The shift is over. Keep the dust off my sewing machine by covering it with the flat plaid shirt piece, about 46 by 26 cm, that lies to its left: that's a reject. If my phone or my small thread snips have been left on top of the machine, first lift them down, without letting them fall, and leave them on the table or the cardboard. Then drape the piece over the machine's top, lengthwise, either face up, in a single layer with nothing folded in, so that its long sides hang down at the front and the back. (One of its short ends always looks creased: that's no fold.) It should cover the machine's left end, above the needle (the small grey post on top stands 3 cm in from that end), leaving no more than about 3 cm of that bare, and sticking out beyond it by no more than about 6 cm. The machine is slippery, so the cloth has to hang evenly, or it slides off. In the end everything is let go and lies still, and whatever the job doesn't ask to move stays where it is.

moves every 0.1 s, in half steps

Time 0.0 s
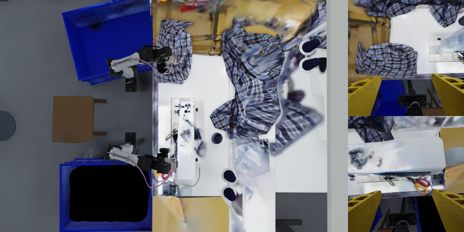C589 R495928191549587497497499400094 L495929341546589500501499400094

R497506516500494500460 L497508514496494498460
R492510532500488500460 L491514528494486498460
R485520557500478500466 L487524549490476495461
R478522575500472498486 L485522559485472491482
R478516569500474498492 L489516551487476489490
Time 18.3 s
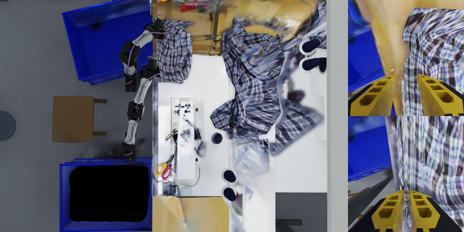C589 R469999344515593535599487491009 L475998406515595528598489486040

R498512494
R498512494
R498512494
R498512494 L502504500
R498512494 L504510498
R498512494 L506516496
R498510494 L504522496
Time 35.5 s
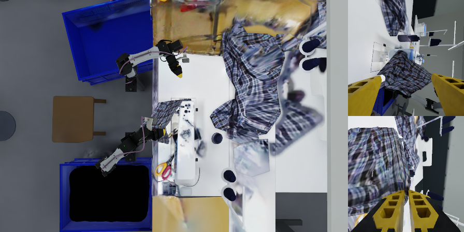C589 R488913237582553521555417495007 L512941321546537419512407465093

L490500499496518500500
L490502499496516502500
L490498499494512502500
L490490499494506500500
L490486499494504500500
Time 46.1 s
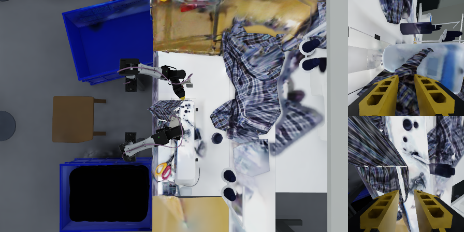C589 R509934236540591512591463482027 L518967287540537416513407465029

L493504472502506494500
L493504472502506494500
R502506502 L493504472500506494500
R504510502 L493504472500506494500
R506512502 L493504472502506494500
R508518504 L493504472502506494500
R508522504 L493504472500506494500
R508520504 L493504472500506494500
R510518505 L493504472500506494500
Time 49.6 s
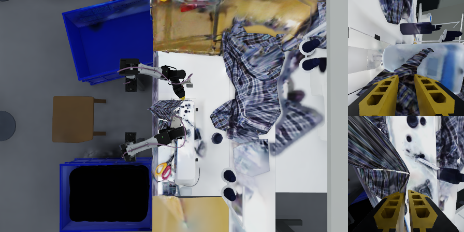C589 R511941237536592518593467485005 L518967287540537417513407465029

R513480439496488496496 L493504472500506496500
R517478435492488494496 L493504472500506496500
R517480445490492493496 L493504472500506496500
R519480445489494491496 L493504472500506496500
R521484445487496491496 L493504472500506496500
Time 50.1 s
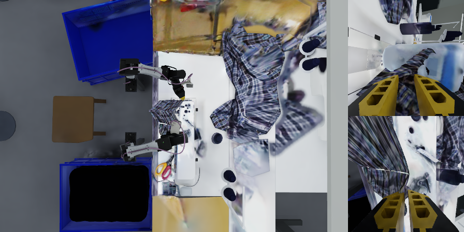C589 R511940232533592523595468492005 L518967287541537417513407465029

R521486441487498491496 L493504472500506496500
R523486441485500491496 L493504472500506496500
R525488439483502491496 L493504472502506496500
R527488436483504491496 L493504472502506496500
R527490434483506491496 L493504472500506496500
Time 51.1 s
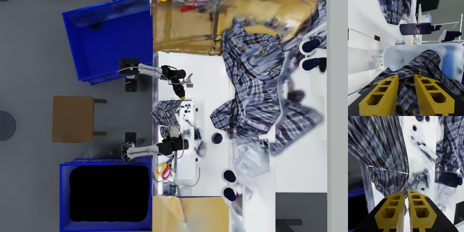C589 R510938228530591530595469500004 L518966287541537417512407465029

R527494444479514489496 L490506470500506496500
R527494444479514489496 L490506470500506496500
R527494444479514489496 L490506470502506496500
R527494444479514489496 L490506470502506496500
R518496465479514489496 L490506470500506496500
R509498481479514489496 L490506470500506496500
R507498486479514489496 L490506470502506496500
R511490481483512487496 L494500470502506496500
R515482475485512487496 L497494472500506496500
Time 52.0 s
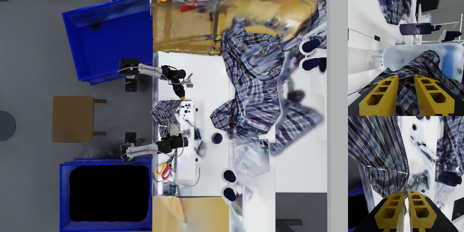C589 R511939229532591526594467498004 L518966287541537417512407465029

R517476473487510485496 L501488472500506496500
R521472473487510481496 L505482472500506496500
R523466473489508479496 L509478472500506496500
R526462471489510477497 L512472471500506494500
R528458470489510475497 L514468471500506492500
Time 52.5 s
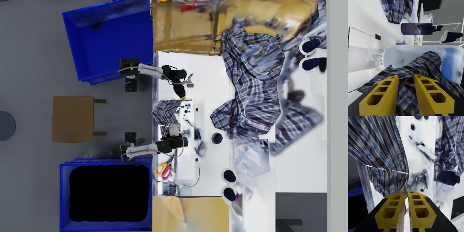C589 R511938229533591526594466498004 L518966287540539417516408465029

R532454470491510472497 L516462471499506488500
R534450470490510468497 L518460471499506486500
R536446470490510466497 L520456471499506484500
R536448470490510468497 L518460471499506484500
R535452472493510472497 L512466469499506484500
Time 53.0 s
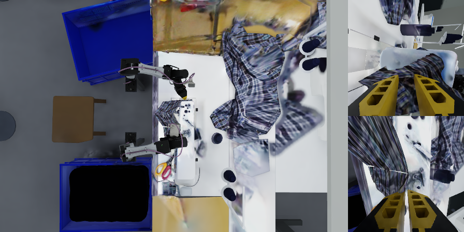C589 R512937228537590524593462498004 L520963287539540417517408464029

R533456474495510474497 L508472470499506484500
R531456476495510476497 L506474470499506484500
R531458476495510476497 L507474472499506484500
R531458476495510476497 L507474472499506484500
R529460478495508476497 L507474472499506484500
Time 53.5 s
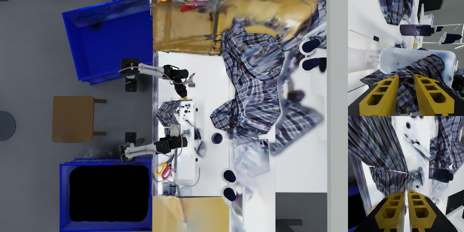C589 R512936228538590523592462498004 L521963287539540417517408464029

R529462478495508478497 L507476472499506484500
R529462478495508478497 L507476472499506484500
R529462478497508478497 L507476472499506484500
R529462480497508478497 L507476472499506484500
R527464481497508478497 L507476472499506484500
R527462481497508478497 L507476472499506484500
R527464481497508478497 L507476472499506484500
R527464481497508480497 L507476472499506484500
R527464481497508480497 L507476472499506486500
R521466477497508482497 L504472470499506486500
R515466473497508484497 L503468472499506484500
R504468468497506488497 L498464470499506484500
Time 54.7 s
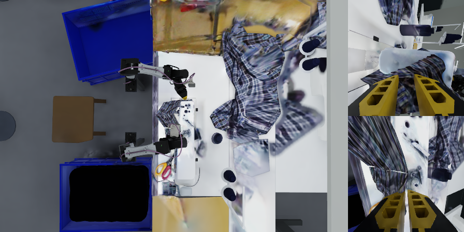C589 R512936227539589523592460498004 L521963287539540417517408464029

R494468464498506492497 L494460470499506486500
R482472461498504496497 L490454470499506486500
R474474461496504500497 L488452471499506486500
R472478467 L490456470499506486500
R465484480498500504500 L490458470499508486500
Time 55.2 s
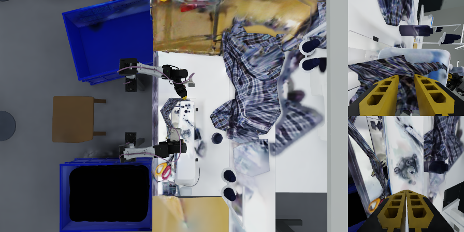C589 R513934220542589519591458495000 L520961287540540418517408464029

R454490494501494510500 L486456469497508486500
R450492497503494512500 L484454471497508486500
R500500500500500500500 L500500500500500500500
R500500500 L500500500
hold
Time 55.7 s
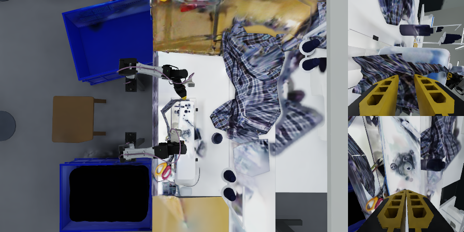C589 R515932218546587517589454495000 L520961287540541418518409464029

R486506505500498506500 L500498494
R478508505503498510500 L500498494
R474510507503498512500 L501498488
R474510507503496512500 L501498482
R474510507503496512500 L503498478
R474510507503496512500 L503496478
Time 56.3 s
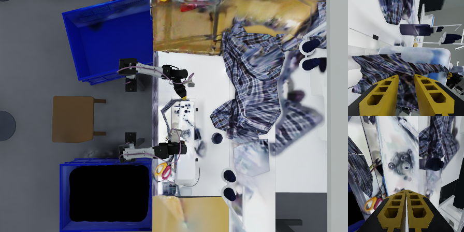C589 R515933217546587516589454495000 L519961287539541418519409464029

R478508509503496510500 L503496474
R484504509502498508500 L502496470
R490502509 L502496470
R496498506 L502496470
R500496504 L501496472502502494500
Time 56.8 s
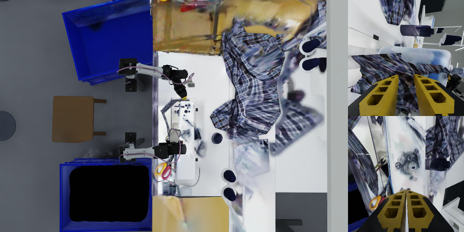C589 R512934218541589517591459495000 L520961287540541418520409464029

R504496502 L501496472502502494500
R504496502 L501496472502504494500
R504496502 L498496470502504494500
R504496500 L499496472500504494500
R504496500 L499496472500504494500
R504498500 L498496470500504494500
L498496470500504494500
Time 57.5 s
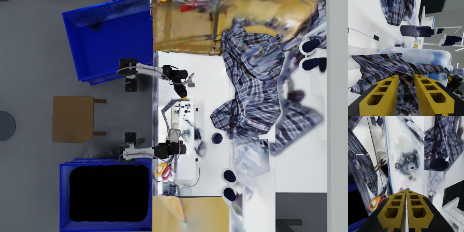C589 R512933218542589518591458495000 L520961287541542419521409464029

L498496470500504494500
L498496470500504494500
L496496470500506494500
R486506503502498502540 L496496470500506494500
R472510503504496506540 L496494470500506494500
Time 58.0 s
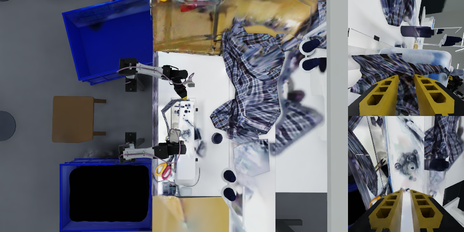C589 R512933218542589518591458495013 L520961287541542419521409464029

R446516505509492512529 L496494470500506494500
R424516504511490515505 L496494470500506494500
R406514507513488517500 L496494470500506494500
R398512505513488517500 L496494470500506494500
R412526509513488519500 L496494470500506494500
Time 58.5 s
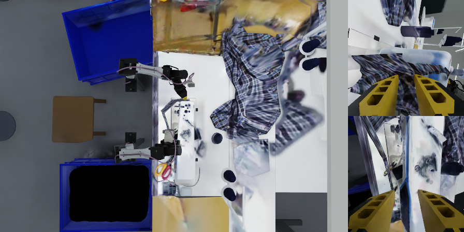C589 R502937220534591525594466497043 L520961287541542419521409464029

R427536512511490521500 L496496470500506494500
R453550515507492522500 L496494470500506494500
R473552515505494520500 L496494470500506494500
R483538513503496514500 L496496470500506494500
R493532512503496510500 L496494470500506494500
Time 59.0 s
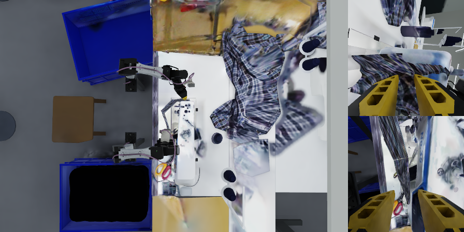C589 R494944221522593530597477498043 L520961287541542419521409464029

R497534514501498510500 L496494470500506494500
R497538514501498512500 L496494470500506494500
R497536512501498512500 L496494470500506494500
R494524506501500510500 L496494470500506494500
R492522504500500508500 L496494470500506494500
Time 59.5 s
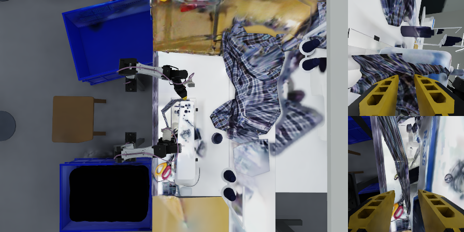C589 R495949223518594530598481499043 L520961287541542419521409464029

R490522507500500508500 L496494470500506494500
R490526509501498510500 L496494470500506494500
R492528508501498512500 L496494470500506494500
R492526506501498510500 L496494470500506494500
R490522505500498508500 L496494470500506494500
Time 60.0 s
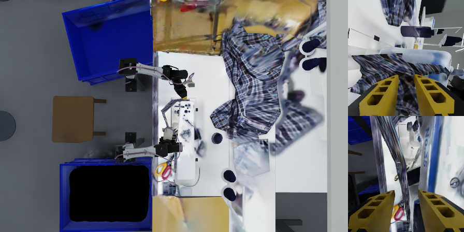C589 R496952224516594530599483499043 L520961287541542419521409464029

R488514505500498506500 L496494470500506494500
R486510503500498506460 L496494470500506494500
R486510503500500506460 L496494470500506494500
R486510503500500506478 L496494470500506494500
R490508501500500504493 L496494470500506494500
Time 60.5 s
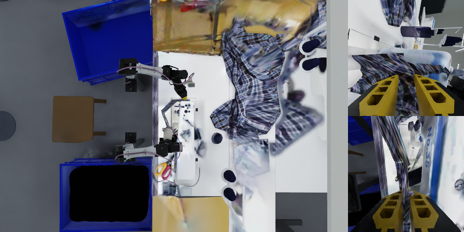C589 R496953224515594530599485499007 L520961287541542419521409463029

R492506500500498504494 L494494470500506494500
R494502500500498502494 L494494470500506494500
L494494470500506494500
L494494470498506494500
R504498502 L494494470498506494500
